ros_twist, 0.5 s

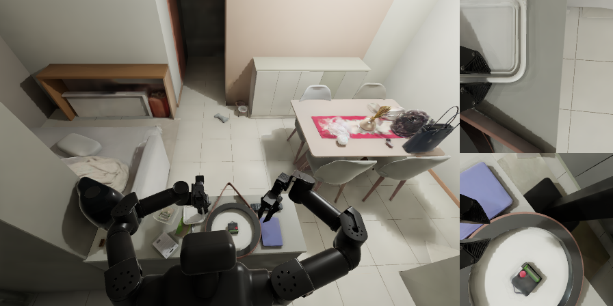R 331 -261 141, -33 27 -91, 64 77 0, 19. L 433 61 19, 0 0 -100, 8 -100 0, 11. Camera -75 -50 1149, 65 -4 -76, -4 -100 2

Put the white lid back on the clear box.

right_twist: {linear: {x: 0.000, y: 0.000, z: 0.000}, angular: {x: 0.00, y: 0.00, z: 0.00}}
right_gripper: {position: 0.019}
left_twist: {linear: {x: 0.000, y: 0.000, z: 0.078}, angular: {x: 0.00, y: 0.00, z: 0.00}}
left_gripper: {position: 0.000}
